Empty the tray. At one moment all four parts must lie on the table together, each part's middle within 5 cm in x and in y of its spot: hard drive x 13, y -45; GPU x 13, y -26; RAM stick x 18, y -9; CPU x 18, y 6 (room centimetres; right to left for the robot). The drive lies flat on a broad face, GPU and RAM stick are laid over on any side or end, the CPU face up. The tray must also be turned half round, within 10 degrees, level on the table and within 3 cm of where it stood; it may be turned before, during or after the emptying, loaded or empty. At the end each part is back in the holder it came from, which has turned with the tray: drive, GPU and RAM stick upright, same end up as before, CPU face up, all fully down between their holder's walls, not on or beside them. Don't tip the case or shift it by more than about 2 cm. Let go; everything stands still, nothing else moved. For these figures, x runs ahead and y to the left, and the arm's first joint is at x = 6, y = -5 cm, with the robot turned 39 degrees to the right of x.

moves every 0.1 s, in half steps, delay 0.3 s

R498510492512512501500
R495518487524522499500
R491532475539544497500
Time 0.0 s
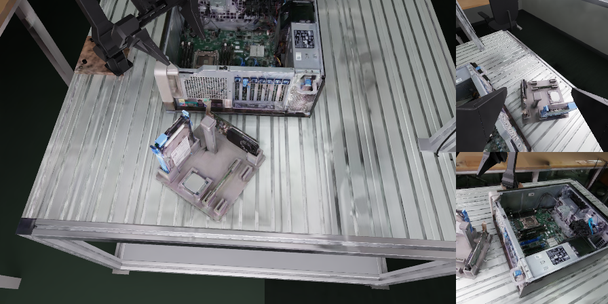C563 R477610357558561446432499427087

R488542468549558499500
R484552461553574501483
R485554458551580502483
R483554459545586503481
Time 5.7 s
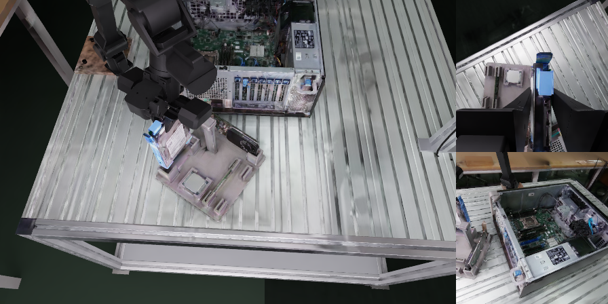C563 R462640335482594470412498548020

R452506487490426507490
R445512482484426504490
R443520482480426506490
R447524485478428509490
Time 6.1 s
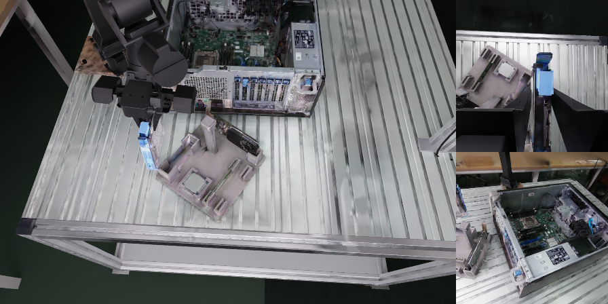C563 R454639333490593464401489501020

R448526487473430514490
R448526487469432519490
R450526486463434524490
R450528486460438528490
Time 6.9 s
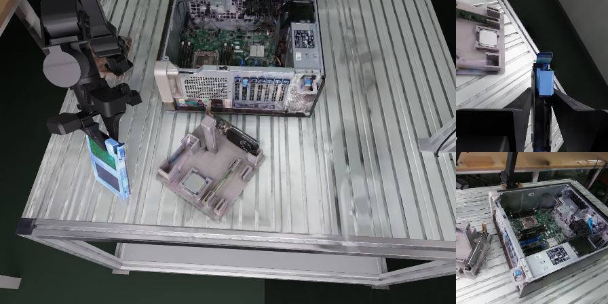C563 R431651327519577439445456429020

R463534495458466531490
R477536499466476525490
R491528500479490511490
R496522502488496504490
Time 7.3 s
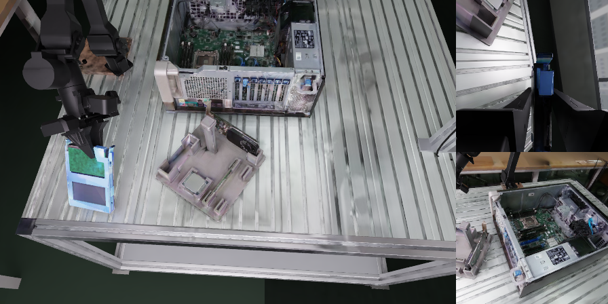C563 R421658325526561425483427434020

R501514502491500500490
R500510500491500500490
R500510500494500501490
R500508500
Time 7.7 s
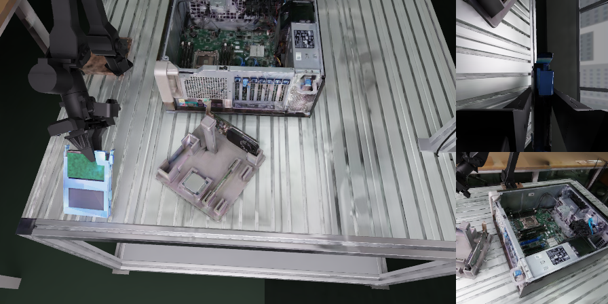C563 R419664326527554420493418443020

R501510502496500500490
R500508500494500501490
R500506500492500502490
R497508499494500501490
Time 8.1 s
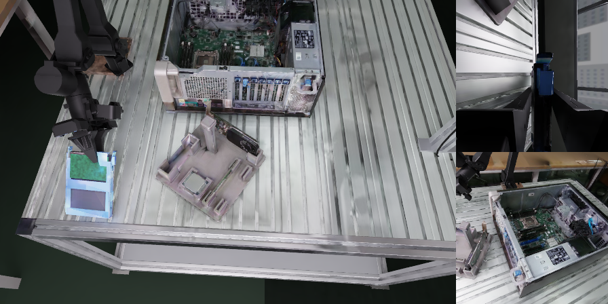C563 R419667327527551418494416445020

R500506500494500501490
R499504498
hold
hold
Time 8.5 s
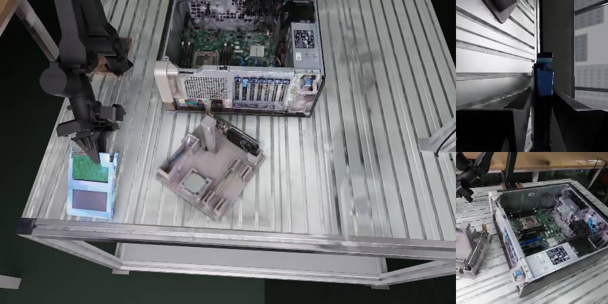C563 R419670327527549417494415448020

hold
hold
R500510504504500498520
R502520508508500498520
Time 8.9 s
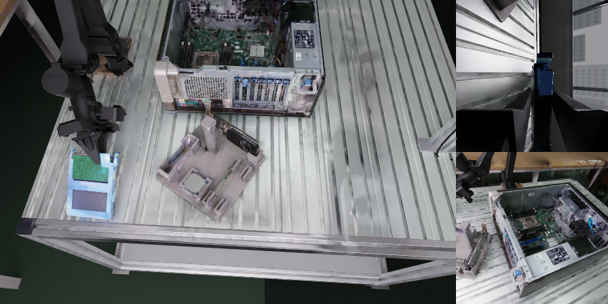C563 R419670327527547416495414450020

R503526510511500499517
R500518504509500500500
R498516501511500499529
R499516498512500498530
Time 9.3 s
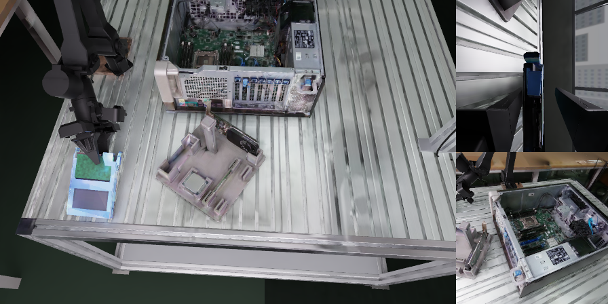C563 R419673328527550417494415447041

R502518499512500498514
R502514499511500499500
R501512497511500499520
R499512498511500499519
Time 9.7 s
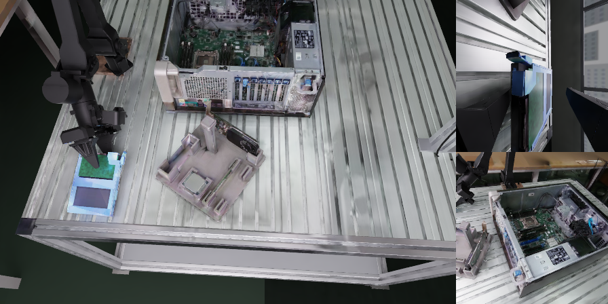C563 R419676328527556422494420441070

R500512500511500499507
R500506500506500499500
R501500502
R501500506
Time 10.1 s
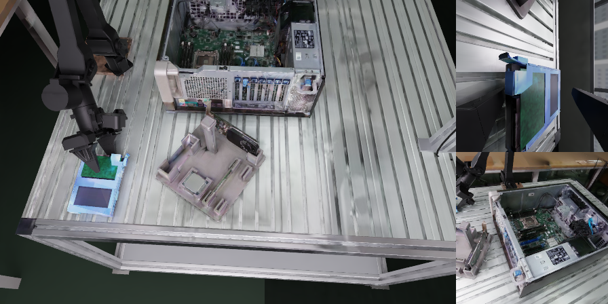C563 R419679328527562426493425435087

R500500509
R501500511
R500500509
R501500506
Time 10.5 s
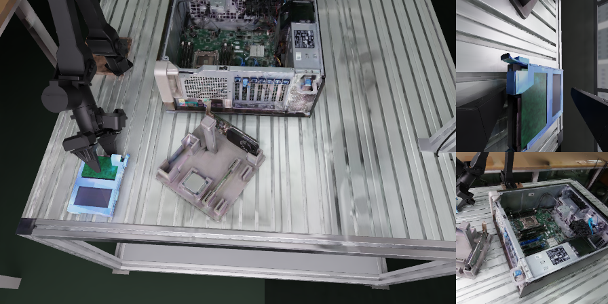C563 R419680329528563427493426433086

R501500506
R502500508
R501500511
R501500511
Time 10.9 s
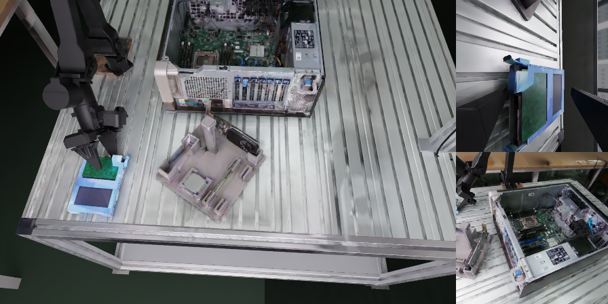C563 R419680330528563427493426433086

R500500509
R502500508
R500502504
hold
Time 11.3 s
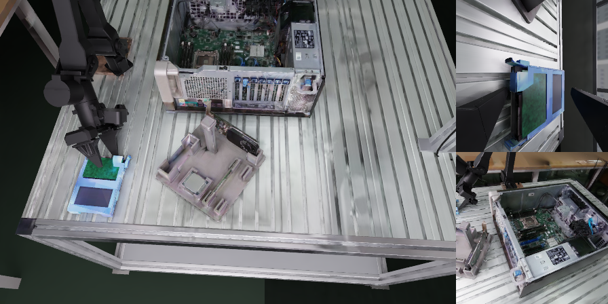C563 R420679332528562427493425434086

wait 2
R499488503
R499474503
R504462500505502497500
R507456501508504494500
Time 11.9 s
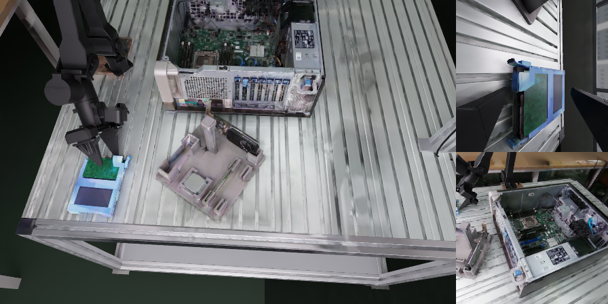C563 R420679333528562427493426434086

R527456504523516479500
R545458508537528467500
R558460512549542460500
R564460514555548462500
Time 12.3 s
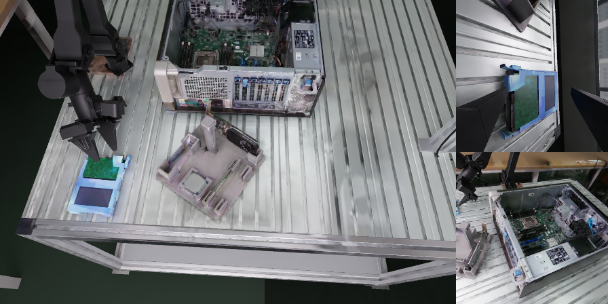C563 R421672333528565430488430430086

R572458516556556466492
R577458521558562469492
R587454524557574475490
R594452527554582478500
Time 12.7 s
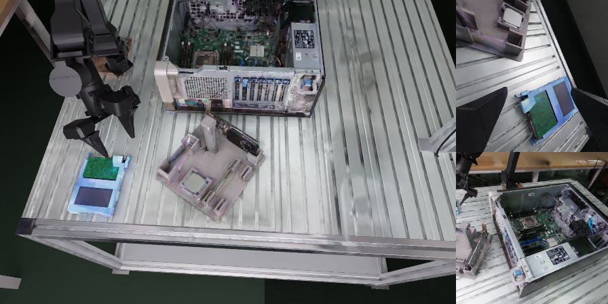C563 R433664336528579446452463421083

R601450533544588486487
R601450533536592490500
R601456533523594497488
R599462529515592499500
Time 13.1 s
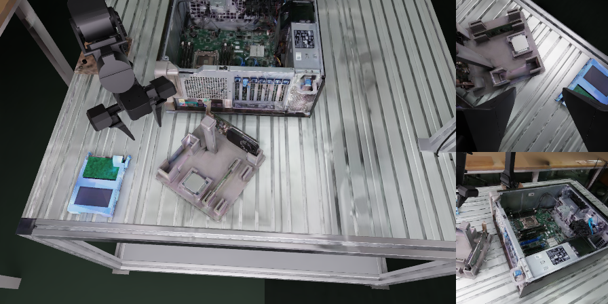C563 R451655341519592466413500451065

R595474526501586502495
R594480523489584506507
R575502514479570511500
R560518507476558515500
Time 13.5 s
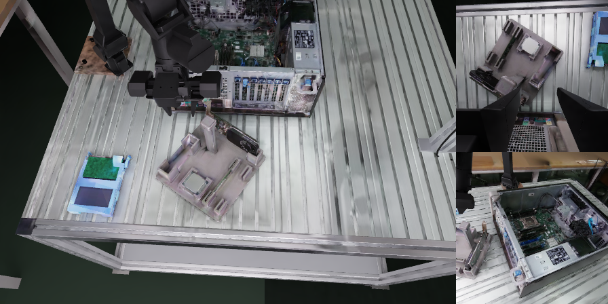C563 R473647348501596473401505513053

R529530491487532514500
R505532484500514509500
R494522485
R500508496
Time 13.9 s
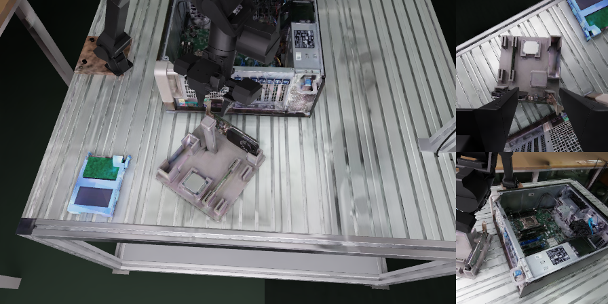C563 R487648350480591464416503555054

hold
hold
hold
hold
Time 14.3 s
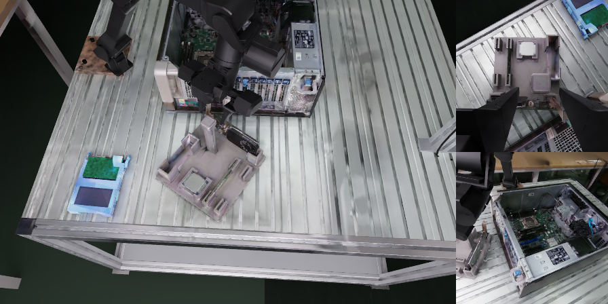C563 R487652348475591466418499557054

R499506498
R495512496
R494514494
R495514496
R498512496
R498512496
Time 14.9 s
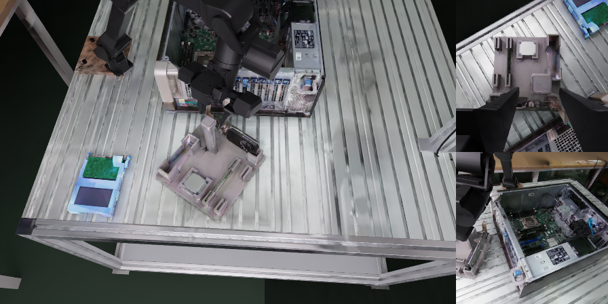C563 R487653348476591466418500558054

R497508499
R497508499
R498508496
R499510498
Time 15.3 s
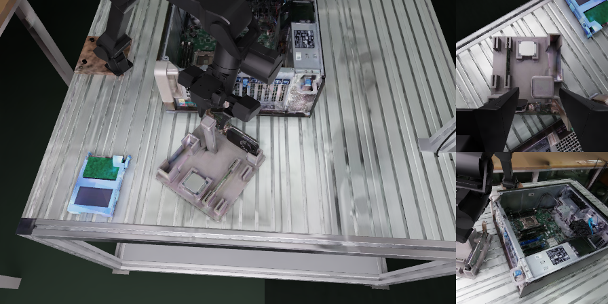C563 R486655347476591466418500558054

R497508499
R496510497
R496508497
R498510496
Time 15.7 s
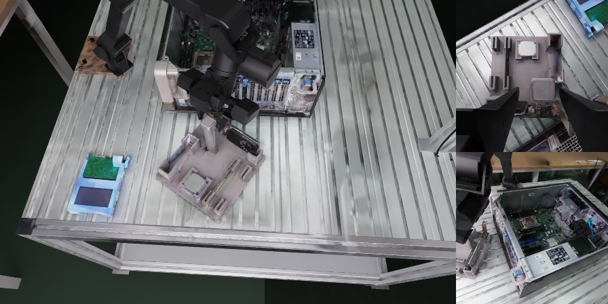C563 R486657347476591466418500558054

R496510497
R499508498497500499500
R498510496
R499504498
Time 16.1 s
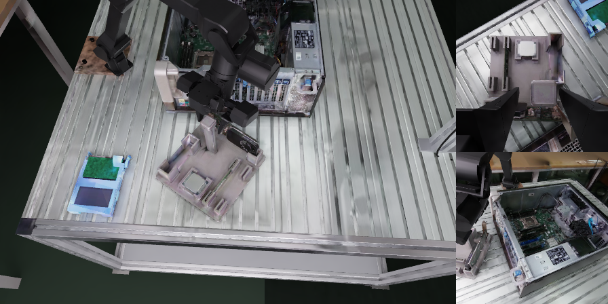C563 R485658346476591466418500558054

hold
R500500500500500500460
R498502501501500502460
R498500501501500502460
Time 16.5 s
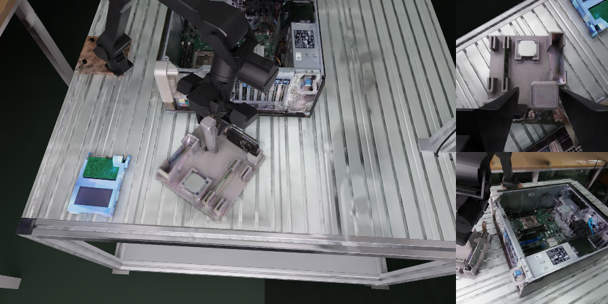C563 R485660346476591465418501558054

R500500500500500500474
R497502499500500500474
R500500500500500500474
hold
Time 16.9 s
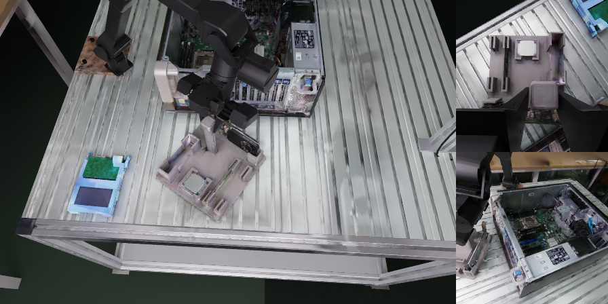C563 R485660346476591465418501558027

hold
hold
hold
hold
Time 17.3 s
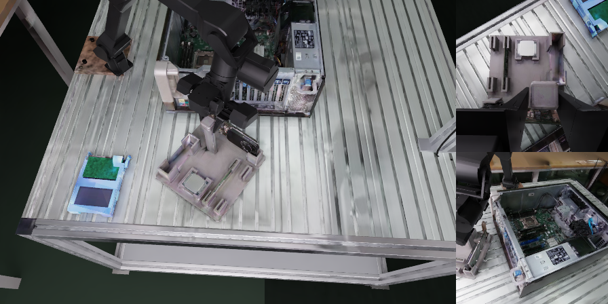C563 R485660346476591465418500558027

R497490499500496500490
R496478497499492498490
R492478493497480499490
R486482491497470499490
R482488487497460499490
R477488483497454499490
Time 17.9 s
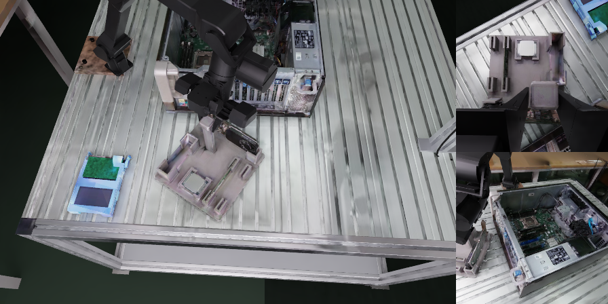C563 R484658346477591465416500554027

R477490483497452499490
R479490482497452499490
R478494480497452499490
R478494480497450499490
